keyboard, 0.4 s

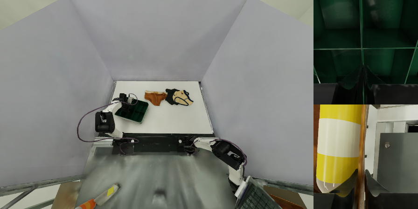R 592 924 -232, 39 65 -65, -87 48 -3, 8. L -309 904 457, 9 96 27, 95 0 -31, 2. Camera 964, -1 86 52, 100 1 0

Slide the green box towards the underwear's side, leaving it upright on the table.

R> x8 L> a41 w47 q11 x2
